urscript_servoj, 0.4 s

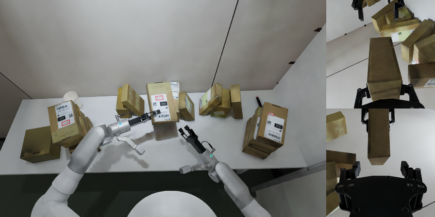R joints 5 37 -34 -103 -55 -10 -27, 457 -60 214, 66 64 39, -25 -31 92, 70. L joints -42 52 40 -99 40 -34 -12, 514 75 267, 47 -87 -16, 20 28 -94, 48. Camera 105 -3 1030, 50 5 -87, 2 -100 -4
servoj([0.0859, 0.6384, -0.5934, -1.7988, -0.9559, -0.1815, -0.4722]) # right
rq_move(1) # right
servoj([-0.7318, 0.9134, 0.7040, -1.7305, 0.6987, -0.5853, -0.2061]) # left
rq_move(84) # left

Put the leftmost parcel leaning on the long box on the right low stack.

servoj([-0.7859, 0.8731, 0.7277, -1.6892, 0.7224, -0.6605, -0.2149]) # left
rq_move(244) # left
